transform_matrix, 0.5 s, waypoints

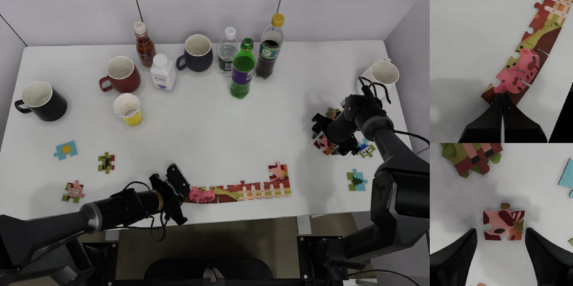R 302 -344 22, 0 2 -100, -72 -69 -2, 61. L 159 67 14, 27 -45 -85, -84 -55 2, 0. Camera -3 -2 848, 35 -3 -94, -2 -100 2
right matrix: 0.694 -0.720 0.001 0.302 -0.720 -0.694 0.021 -0.344 -0.015 -0.015 -1.000 0.022; gripper: 0.061
left matrix: 0.477 -0.837 0.269 0.159 -0.708 -0.547 -0.446 0.067 0.520 0.023 -0.854 0.014; gripper: 0.000

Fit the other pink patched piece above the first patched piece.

right matrix: 0.693 -0.721 0.011 0.304 -0.721 -0.693 0.009 -0.350 0.001 -0.014 -1.000 0.023; gripper: 0.062
left matrix: 0.478 -0.838 0.261 0.158 -0.717 -0.545 -0.435 0.069 0.507 0.021 -0.862 0.011
